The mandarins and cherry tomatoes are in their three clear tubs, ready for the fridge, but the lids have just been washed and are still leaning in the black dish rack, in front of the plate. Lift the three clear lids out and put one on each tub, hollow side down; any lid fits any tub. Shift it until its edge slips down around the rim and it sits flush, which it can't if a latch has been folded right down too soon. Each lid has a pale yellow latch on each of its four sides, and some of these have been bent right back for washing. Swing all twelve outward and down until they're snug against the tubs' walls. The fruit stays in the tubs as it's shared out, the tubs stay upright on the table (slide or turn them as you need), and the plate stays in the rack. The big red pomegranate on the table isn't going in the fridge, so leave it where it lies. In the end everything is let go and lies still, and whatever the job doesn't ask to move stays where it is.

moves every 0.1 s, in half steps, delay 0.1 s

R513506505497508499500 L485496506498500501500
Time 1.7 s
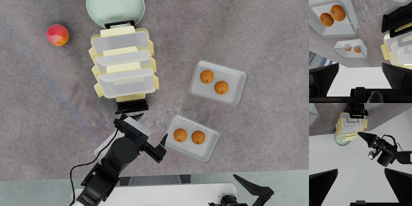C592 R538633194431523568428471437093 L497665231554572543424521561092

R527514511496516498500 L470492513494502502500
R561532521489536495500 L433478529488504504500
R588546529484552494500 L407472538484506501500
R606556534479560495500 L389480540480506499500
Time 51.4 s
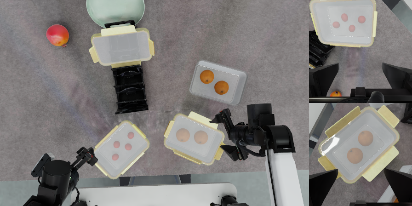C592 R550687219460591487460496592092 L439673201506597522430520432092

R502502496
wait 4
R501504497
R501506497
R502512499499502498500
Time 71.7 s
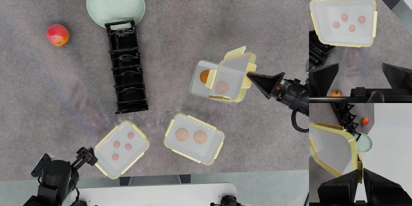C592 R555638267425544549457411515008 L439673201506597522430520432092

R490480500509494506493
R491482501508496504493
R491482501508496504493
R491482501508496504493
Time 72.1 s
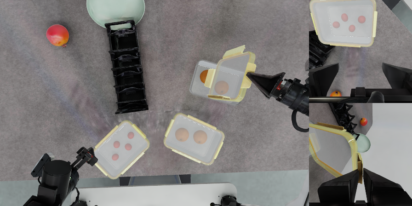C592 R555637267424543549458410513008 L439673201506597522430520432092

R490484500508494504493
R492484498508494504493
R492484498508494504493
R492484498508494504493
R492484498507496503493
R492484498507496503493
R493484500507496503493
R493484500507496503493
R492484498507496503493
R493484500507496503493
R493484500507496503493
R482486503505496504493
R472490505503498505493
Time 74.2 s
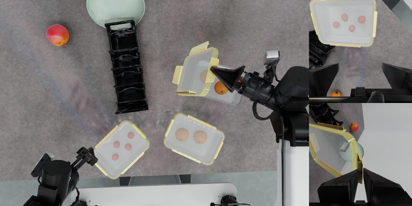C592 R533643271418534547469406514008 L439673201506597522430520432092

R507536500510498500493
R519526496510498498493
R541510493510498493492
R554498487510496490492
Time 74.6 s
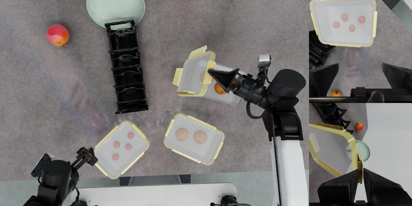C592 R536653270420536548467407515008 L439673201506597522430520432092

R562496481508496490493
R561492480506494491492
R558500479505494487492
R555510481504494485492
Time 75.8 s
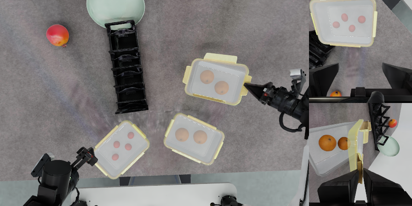C592 R569672261436563545439424520008 L439673201506597522430520432092

R534544496499498488492
R529534507503498493493
R524526510
R522520511
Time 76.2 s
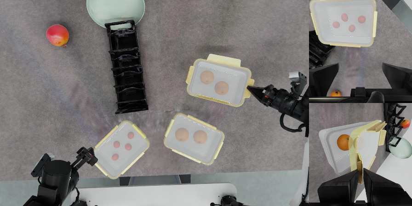C592 R574680260440567543435427522008 L439673201506597522430520432092

R519522504
R518524497
R518522497
R516520501506496501492
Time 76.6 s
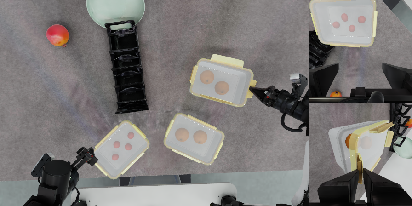C592 R578686259440568543434428522008 L439673201506597522430520432092

R514520503506496501493
R511522502
R507524503
R502524506
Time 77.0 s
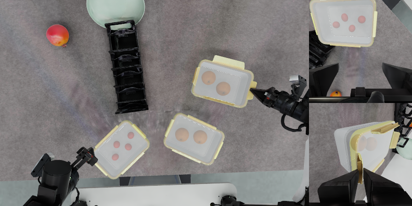C592 R580690258440568542434428521008 L439673201506597522430520432092

R501520509
R500514507
R500508507
R501508504
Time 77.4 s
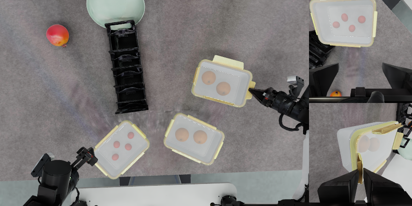C592 R580692258439566544434427519009 L439673201506597522430520432092

R501508504
R501508504
R501508504
R501506504
R501506504
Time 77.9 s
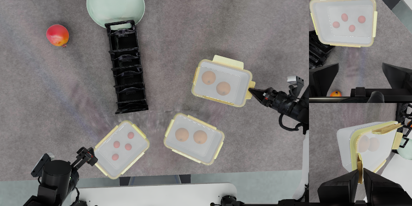C592 R580693259439566544435427519009 L439673201506597522430520432092

R501506502
R501506502
R501504502
R501504502
R501506502
R501506502
R501504502
R501504502
R501506502
R501506502
R501504502
R501504502
R501504502
R501506502
R501506502
R501504502
R501504502
R501504502
R504504495499504498492
R509506489499506498492
R519504472497512499492
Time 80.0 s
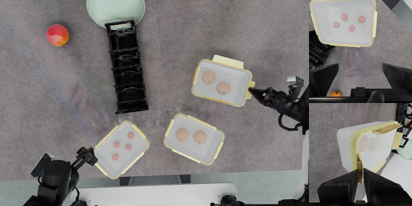C592 R580693259439565545435426518008 L439673201506597522430520432092

R530504455494518499493
R536504446496522498493
R537504445496524498493
R537502445496524498493
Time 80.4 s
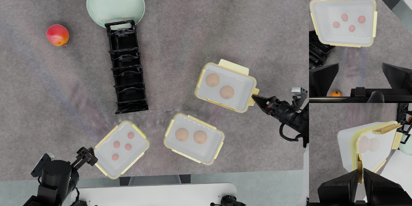C592 R585693250444565552437426525008 L439673201506597522430520432092

R537502445496524498493
R536502446496524498493
R535502444497524499493
R535502444497526499493
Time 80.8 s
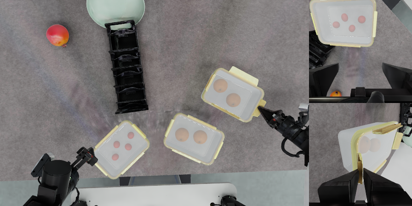C592 R591693240452565559441426534008 L439673201506597522430520432092

R532502444497526499493
R532500444497526499493
R532500444497526499493
R531500450497524499493
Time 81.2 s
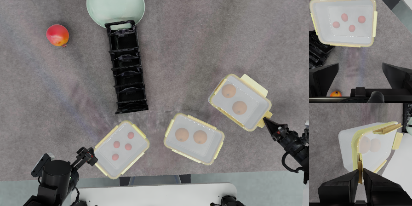C592 R596693230461565565447426542008 L439673201506597522430520432092

R529500453497522499493
R520500466497516499493
R515500475497512499493
R508500487497508499493
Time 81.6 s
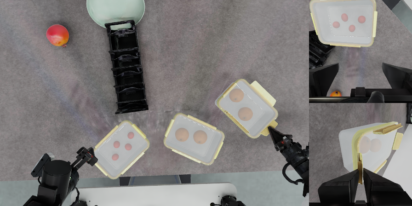C592 R600693225467565568451426547008 L439673201506597522430520432092

R504500492
R504500495
R504500495
R504500495
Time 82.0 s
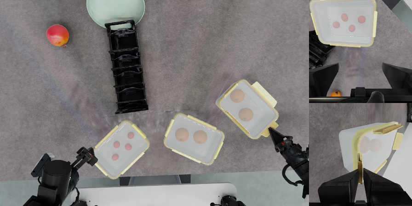C592 R600693224468565569452426548008 L439673201506597522430520432092

R504500495
R504500495
R504500495
R502500496
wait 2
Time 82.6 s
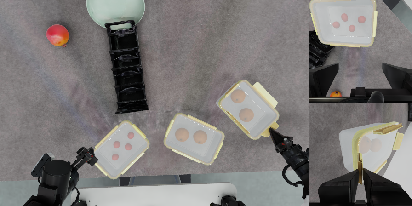C592 R600693224469566568452427549008 L439673201506597522430520432092

hold
R502500499498500501540
R502500499500500500540
R499482498503498501540
R496464501507496503540
R499444496507494503540
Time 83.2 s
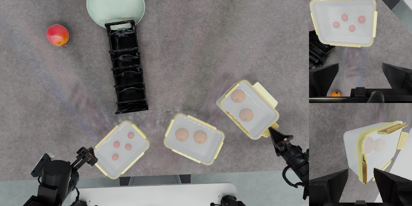C592 R602694222471569566454429553057 L439673201506597522430520432092

R500430493507494500528
R493420497504494502512
R485418503499496506500
R476426514488498508500
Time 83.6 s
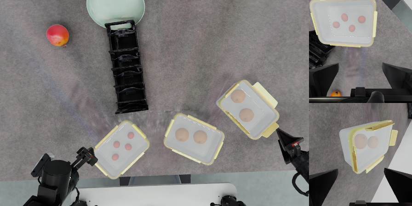C592 R603681220471570565454430555092 L439673201506597522430520432092

R466434521479502512500
R457454530470506513500
R453472535463510513500
R448492541455516509500
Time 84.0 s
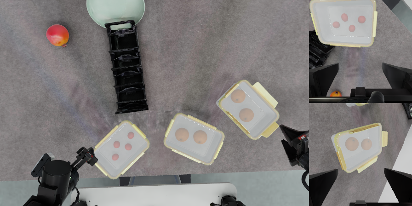C592 R597673225470581551459441570092 L439673201506597522430520432092

R443504544452520504500
R440512547452526497500
R443514547454528490500
R444514546459532482500
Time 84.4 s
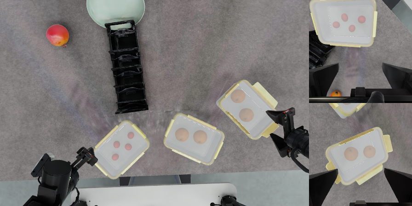C592 R587677233479594526468468589092 L439673201506597522430520432092

R444516546462534477500
R444516546471536472500
R445518543476536468500
R451520539484532470500
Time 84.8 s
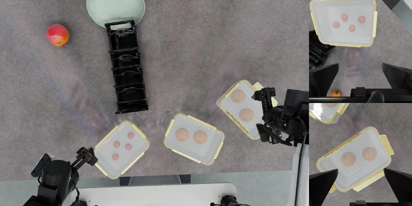C592 R579680242498599510481490598092 L439673201506597522430520432092

R458522531490530471500
R470526520496520481500
R479528512498512490500
R488522508501506497500
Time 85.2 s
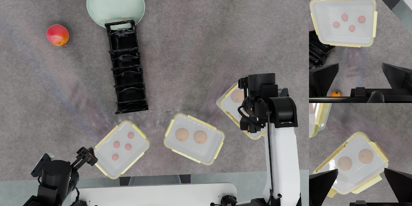C592 R573685247518598503495498600092 L439673201506597522430520432092

R491520504
R490510502
R490504502
R490500502
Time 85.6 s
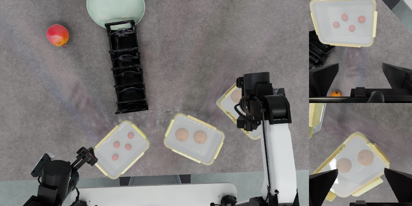C592 R573688248519598502497498600092 L439673201506597522430520432092

R491500501
R491500501
R491500501
R491500501
R491500501
R491500501
R491500501
R493500500
R494502499
R494502499
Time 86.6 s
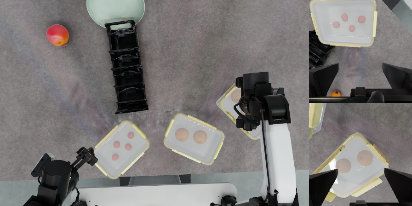C592 R572687248519598503496498600092 L439673201506597522430520432092

R494502499
R494502499
R494502499
R494502499
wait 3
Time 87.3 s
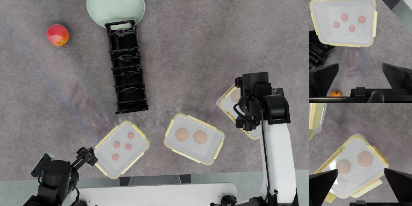C592 R572688248518598503496498600092 L439673201506597522430520432092

hold
R500502500
R500504500
R496508501
R494512502
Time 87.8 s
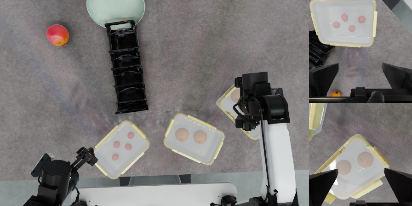C592 R571689248518598502496498600092 L439673201506597522430520432092

R487514499
R481514496
R473510492
R470504489
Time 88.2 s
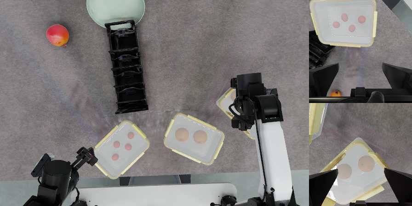C592 R568692247518598502496499600092 L439673201506597522430520432092

R468504488
R466508489
R467514494
R466520497
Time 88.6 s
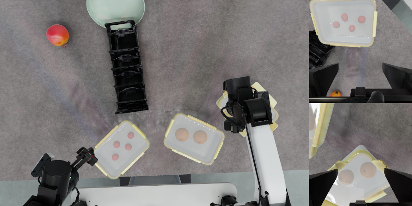C592 R563693245518598503496498600092 L439673201506597522430520432092

R478530500
R490538502
R503542505
R511540509
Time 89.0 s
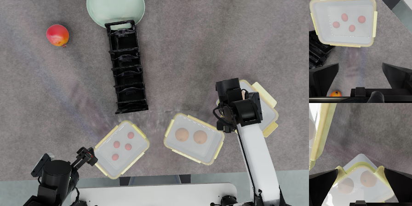C592 R559699245518598503496498600092 L439673201506597522430520432092

R518534512
R525528515
R525526505
R525526495
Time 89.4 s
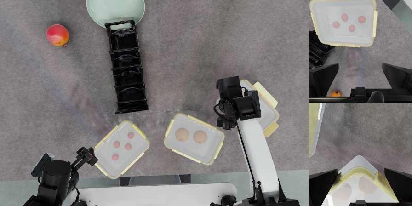C592 R562704246517599503497498600092 L439673201506597522430520432092

R523520491
R519510492
R515502494
R514500495
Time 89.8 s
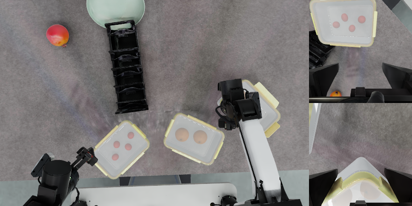C592 R564708245516599503496497600092 L439673201506597522430520432092

R512500496
R511500495
R512498496
R512498496
R511498495
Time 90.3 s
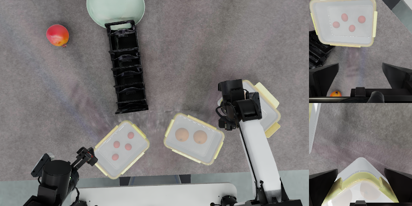C592 R564708245516599504496497600092 L439673201506597522430520432092

R511498495
R511498495
R511498495
R511498495
R509498496
R508500497
R504500499
R504500499
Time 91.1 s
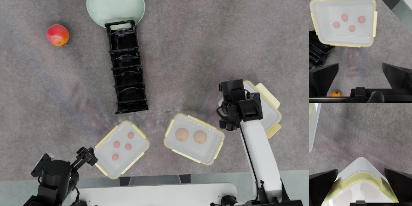C592 R565708244517599503496498600092 L439673201506597522430520432092

R504500499
R504500499
hold
R504500499
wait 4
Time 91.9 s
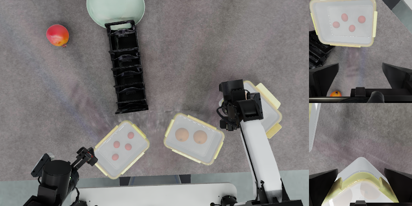C592 R565708244518598503496498600092 L439673201506597522430520432092

hold
R496494501
R493490500
R484474501
R473460504
R472434505499498503500
R474418501
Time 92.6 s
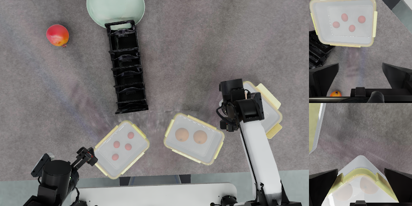C592 R564702244519598502496499600092 L439673201506597522430520432092

R488424496496482505500
R500438493492466506500
R513456494488442508500
R520470494486426512500
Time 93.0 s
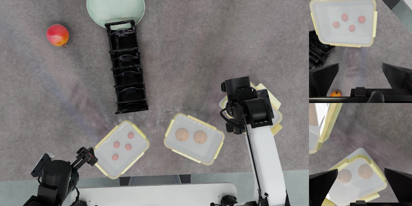C592 R564689244519598502483502598092 L439673201506597522430520432092

R523480494486414515500
R522478497489410515500
R522476500491408516500
R520476501493408515500
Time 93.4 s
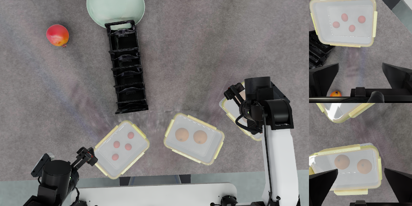C592 R572685242512599499433509573092 L439673201506597522430520432092

R520478501496408515500
R520478501497408517500
R521480502500408517500
R522482504500408517500
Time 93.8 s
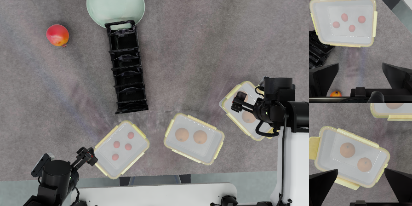C592 R578682240507600498406507534092 L439673201506597522430520432092

R519488504501408516500
R518492505503408518500
R519500506505408518500
R519502506505410518500
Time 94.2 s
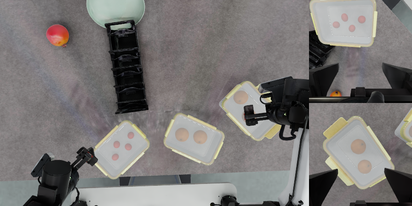C592 R586680238501600498404500473092 L439673201506597522430520432092

R520506508508410519500
R517510507508408519500
R517510507511408519500
R516510509512410521500
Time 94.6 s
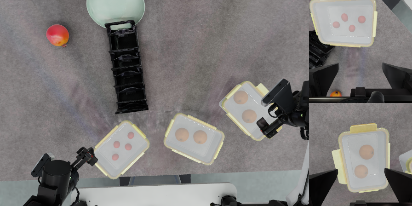C592 R593681236496600497426495433092 L439673201506597522430520432092

R517510510515410521500
R517508510516410520500
R515510511518416519500
R511514512518424519500
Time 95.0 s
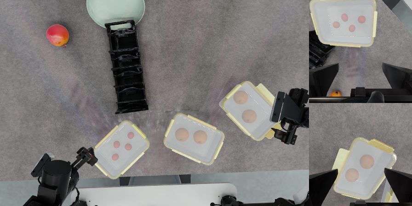C592 R601683234489599496477494403092 L439673201506597522430520432092

R505524514516446516500
R499534513512466514500
R496536512511482512500
R497530509510492510500
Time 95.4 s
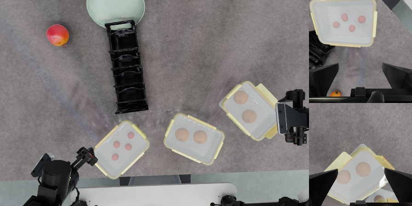C592 R605688233486599496501496400092 L439673201506597522430520432092

R500522507508498509500
R505512507508498509500
R506514505508498509500
R505520504507498510500
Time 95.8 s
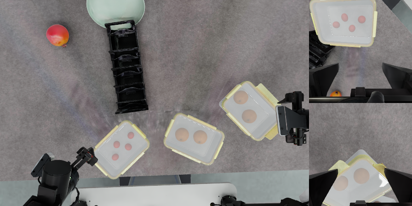C592 R609693232485599497502497400092 L439673201506597522430520432092

R497530507507500510500
R491538511508500509500
R481538511507498507500
R475534510507498507500
